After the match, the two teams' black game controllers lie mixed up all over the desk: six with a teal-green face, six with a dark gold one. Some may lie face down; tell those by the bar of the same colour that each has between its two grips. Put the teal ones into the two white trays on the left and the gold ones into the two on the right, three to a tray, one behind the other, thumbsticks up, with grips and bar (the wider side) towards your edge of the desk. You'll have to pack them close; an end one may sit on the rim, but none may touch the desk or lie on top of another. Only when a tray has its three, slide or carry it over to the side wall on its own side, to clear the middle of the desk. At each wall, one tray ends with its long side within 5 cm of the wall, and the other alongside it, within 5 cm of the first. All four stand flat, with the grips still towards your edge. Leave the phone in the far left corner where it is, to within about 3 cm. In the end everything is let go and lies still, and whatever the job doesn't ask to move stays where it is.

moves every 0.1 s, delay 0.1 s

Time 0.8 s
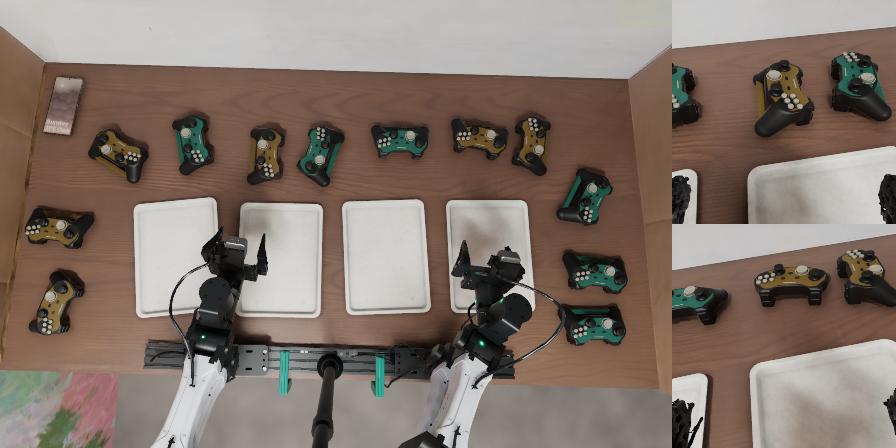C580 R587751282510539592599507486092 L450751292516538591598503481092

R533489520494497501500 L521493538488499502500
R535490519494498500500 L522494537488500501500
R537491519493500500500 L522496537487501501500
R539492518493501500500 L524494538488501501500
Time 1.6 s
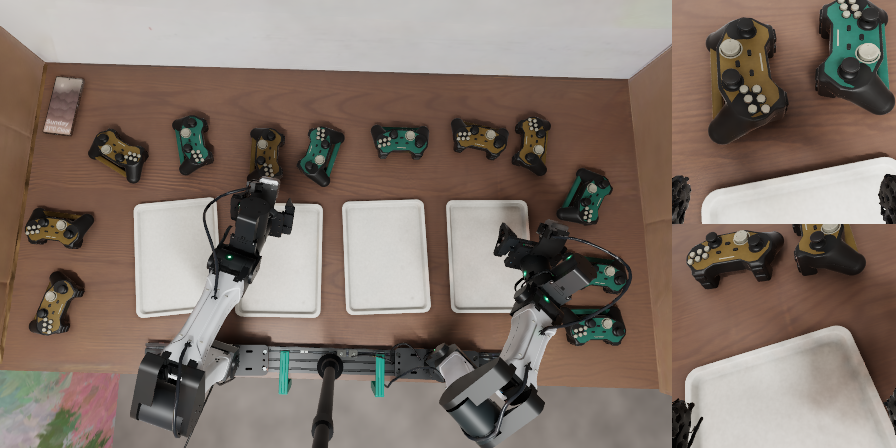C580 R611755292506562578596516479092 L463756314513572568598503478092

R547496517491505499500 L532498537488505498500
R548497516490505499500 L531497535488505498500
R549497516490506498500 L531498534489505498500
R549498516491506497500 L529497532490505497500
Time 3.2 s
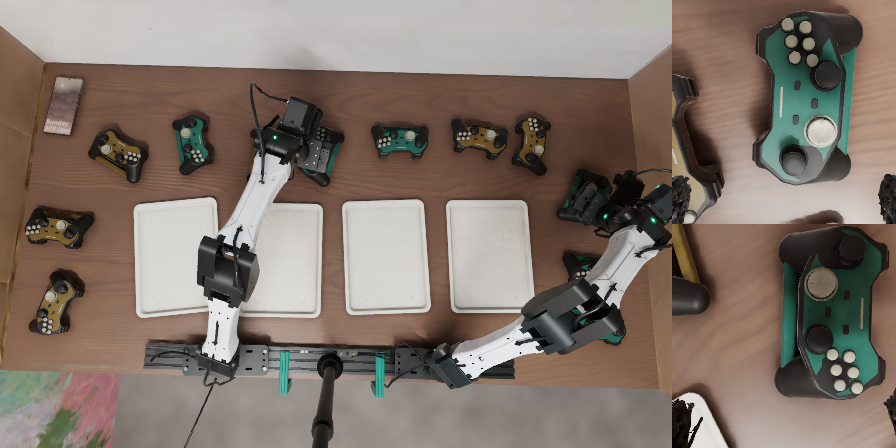C580 R653761306511589544589511456092 L483761340515595528596493472092

R523502504497505499500 L511510505500503498500
R520504503497505499500 L510510504500503499500
R517505502498504498500 L510509503500503499500
R513504501499504499500 L509510502500503499500
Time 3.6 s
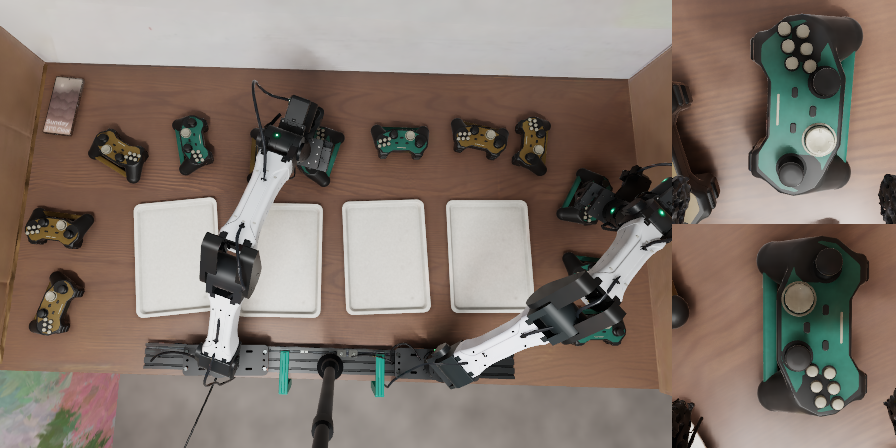C580 R657763307512591540588509453092 L483763340516595528596492472092

R511504501500504499500 L509508502500503499500
R511504501500503499500 L509508501499503499500
R510504501500503499500 L508509500499503499500
R510505501500503499500 L508508500499503499500
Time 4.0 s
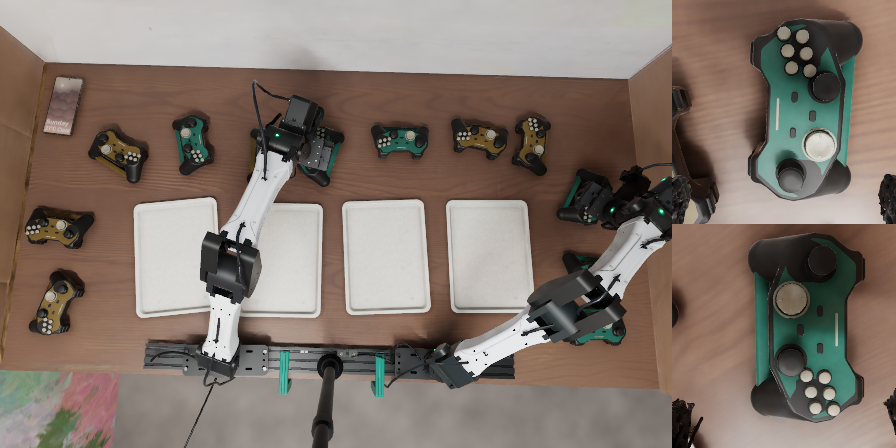C580 R658765307511592539588509453092 L483763341516595528596492472092

R510505501501503498500 L508507500499503499500
R510503502501503498500 L507507500
R507503500 L506503500
R505504498 L504499502
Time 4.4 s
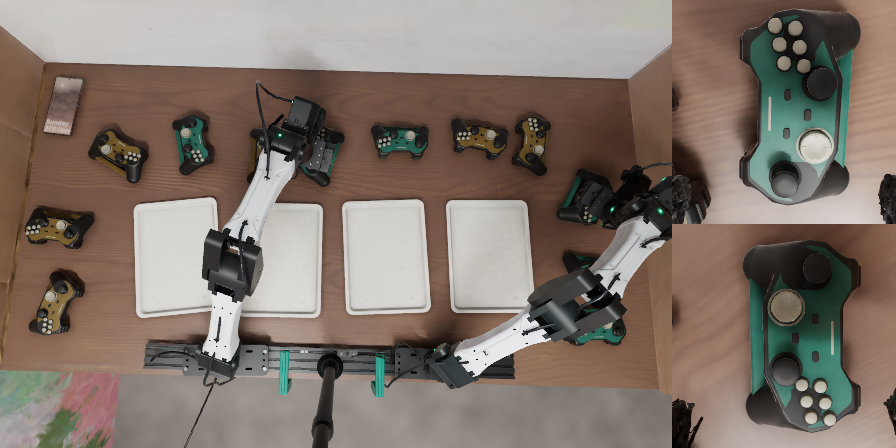C580 R659765308513591539588508452092 L485766340517595526595491470092

R505504498 L501497502
R505504499 L500497502
R505504499 L500497502
R505504499 L500497502
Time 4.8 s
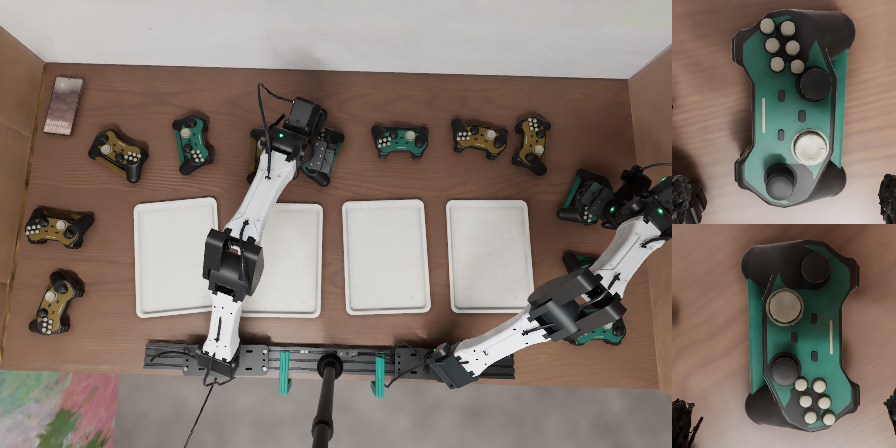C580 R659766308513591539587508452092 L485766340518595526595491469092

R504502499 L500497502
R504499500 L500498501
R502498501
R501498501
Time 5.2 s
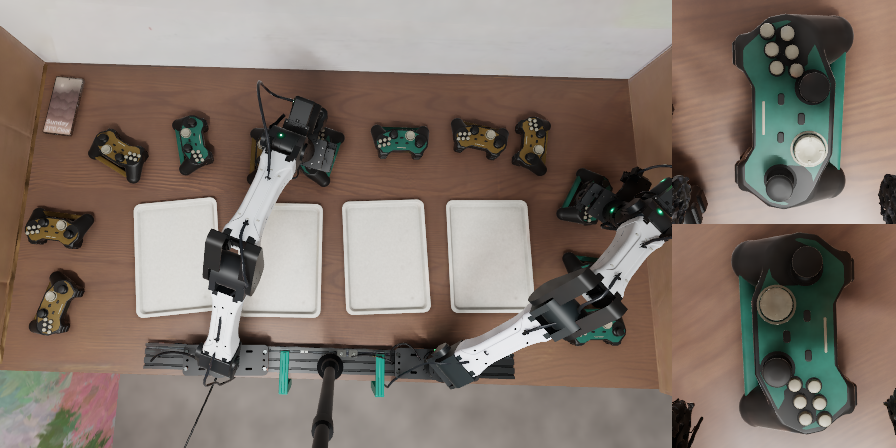C580 R660767307513591538586508450092 L486765341518595527595491469092

R501498502
R501498501
R501498501
R501498501
hold
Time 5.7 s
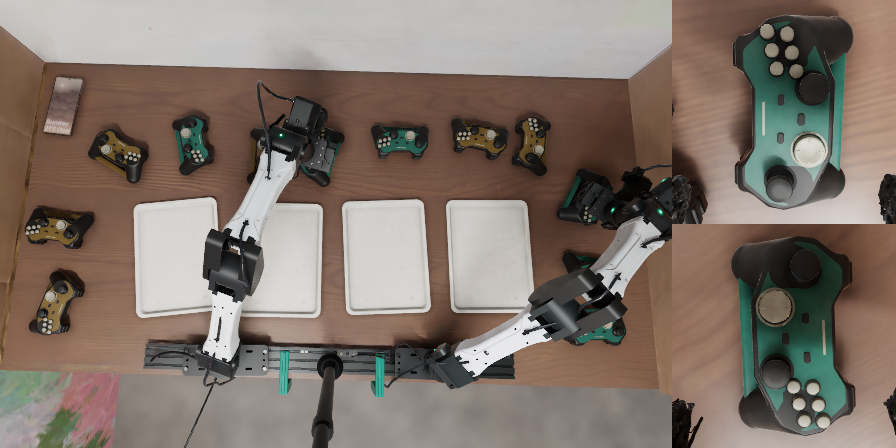C580 R660766307514591539586508450092 L486765341518595527595491469092

hold
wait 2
R502506502 L502506502
R504512505 L504512505
R506518507 L506520506
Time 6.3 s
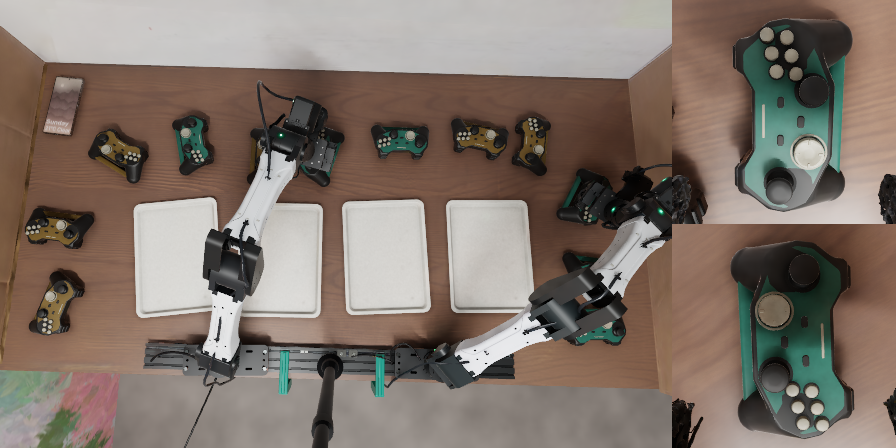C580 R661768308514591539586508450092 L486765342518594528595491469092

R507520509501501500500 L508527507499500501500
R506519509 L508527507
R505516509 L507524506
R503514509 L505520507
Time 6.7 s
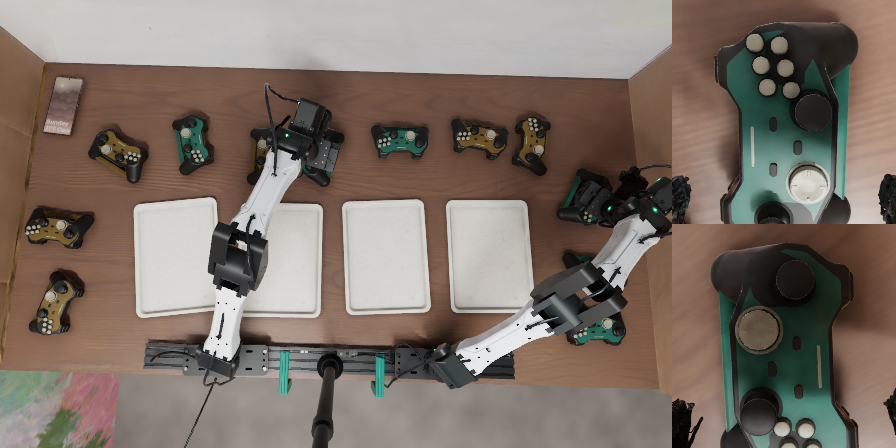C580 R663774310514591539586508450092 L488773343518594527594491468092

R502512509 L504517506
R500508507 L503513505
R499507507 L502511505
R499506508 L502510505
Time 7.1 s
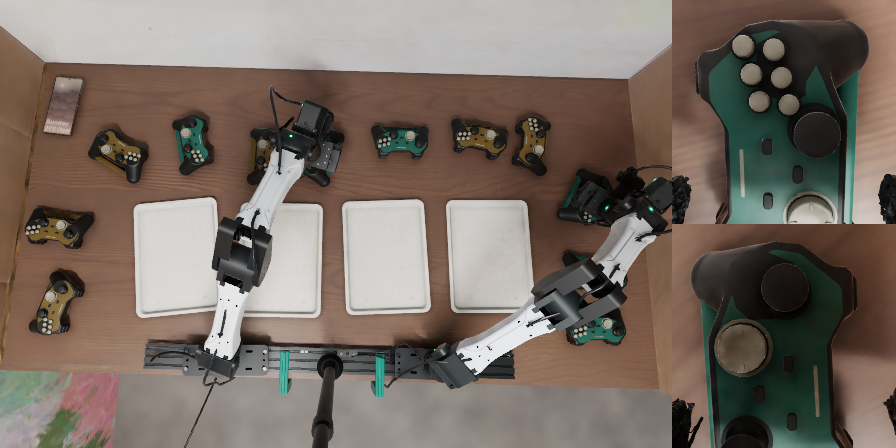C580 R665779311514591539586508449092 L489778345518595527594491468092

R499506507 L502509505
R499507506500500500486 L502510504500499501486
R499506507500500500486 L503511505500499501486
R499504507500500499493 L503509504500499501494
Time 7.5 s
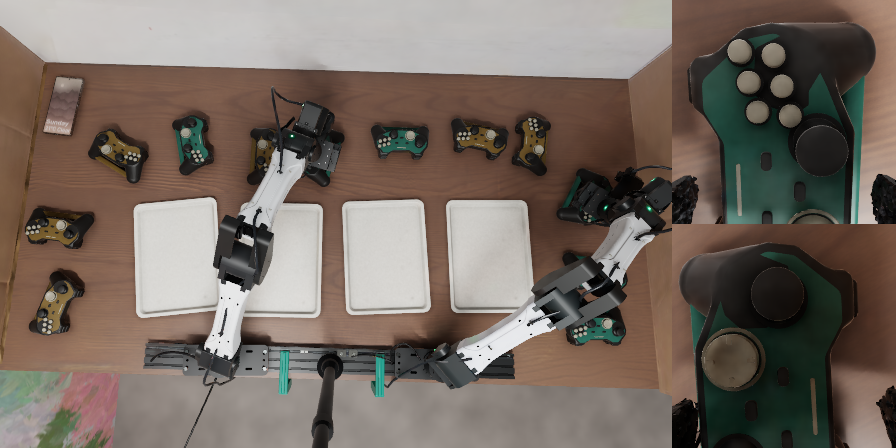C580 R666781312514591539585509448079 L490780345518595527594491468079

R498504506 L502508503
R497504506 L502507504
R496504506 L501505504
R496504505 L501505503
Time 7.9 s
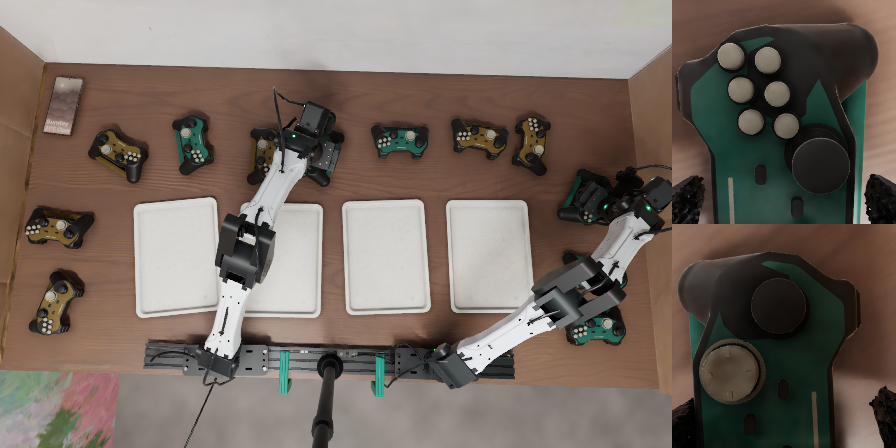C580 R666782312515591539585508448079 L490781346519595527594491467079

R496503504 L501504502
R496501505 L501503502
R496500505 L501504502
R496500505 L501504502
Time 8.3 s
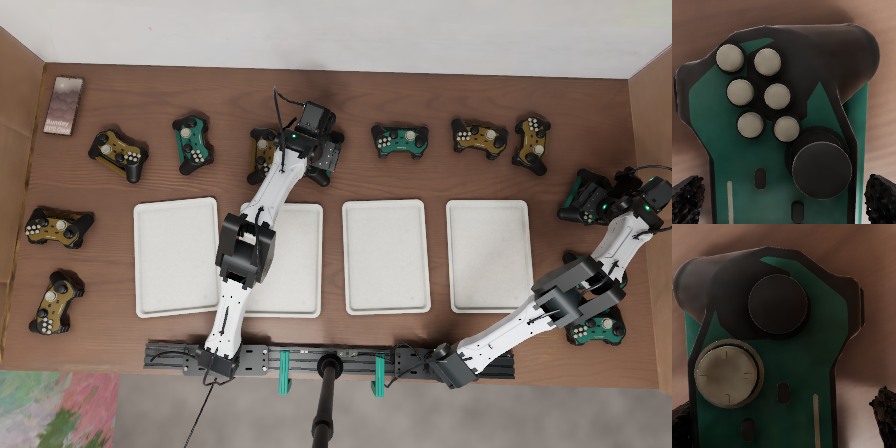C580 R666782312515591539585508448079 L490782346519595527594491467079

R496500504 L500503502
R498500503 L499502502
hold
hold
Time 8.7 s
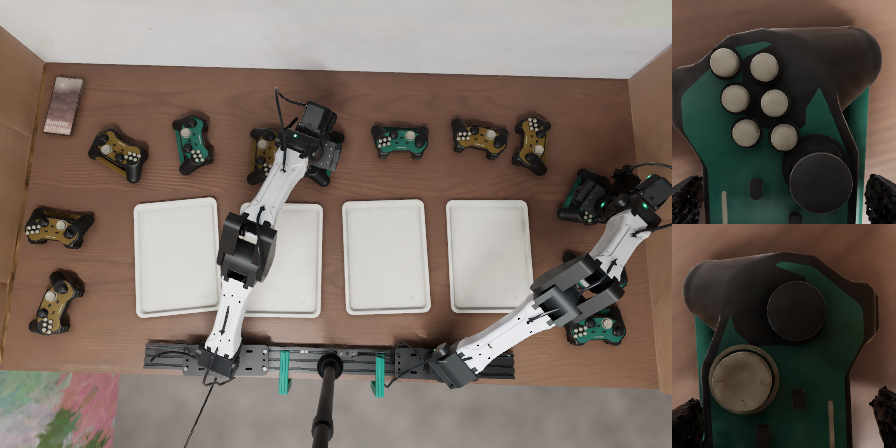C580 R666782314515591539585508449079 L491782346518595527594491468079

hold
hold
hold
R500500499500500500460 L500500499500500500460
